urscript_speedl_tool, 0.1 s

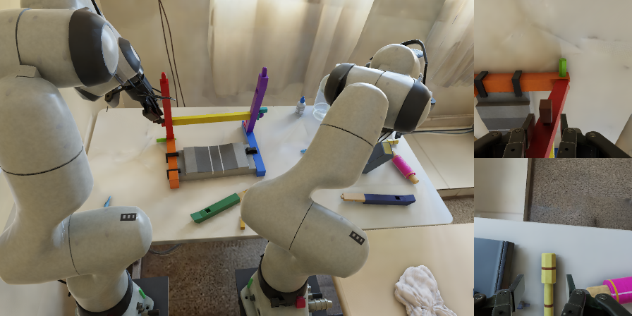R 669 855 951, 26 97 2, 20 -3 -98, 52. L -210 767 866, 37 92 9, -19 -3 98, 35. Camera 922, 5 74 67, 100 -7 0

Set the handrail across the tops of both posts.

speedl(in_tool([0.000, 0.000, 0.000, 0.00, 0.00, 0.00]), a=5) # right
rq_move(104) # right
speedl(in_tool([0.000, 0.000, 0.000, 0.00, 0.00, 0.00]), a=5) # left
rq_move(154) # left
